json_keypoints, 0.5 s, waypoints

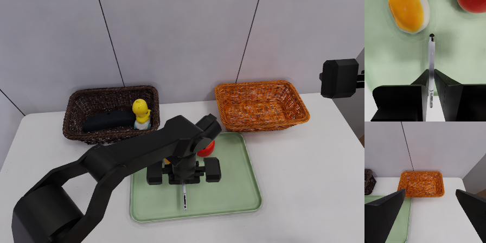R 354 -332 364, 76 0 -65, -1 -100 0, 85. L 291 -3 54, 0 1 -100, -6 -100 -1, 6. Camera 54 25 667, 59 -6 -80, -11 -99 0
{"right": {"points": [262.0, -331.6, 441.9, 354.1, -279.4, 364.6, 353.4, -384.5, 364.3]}, "left": {"points": [291.6, -4.4, 174.3, 290.7, -16.5, 54.2, 292.2, 9.7, 54.4]}}

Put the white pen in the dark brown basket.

{"right": {"points": [261.9, -331.6, 441.8, 354.1, -279.4, 364.7, 353.4, -384.5, 364.4]}, "left": {"points": [264.3, -6.4, 246.3, 263.9, -15.6, 126.2, 265.0, 4.4, 126.3]}}
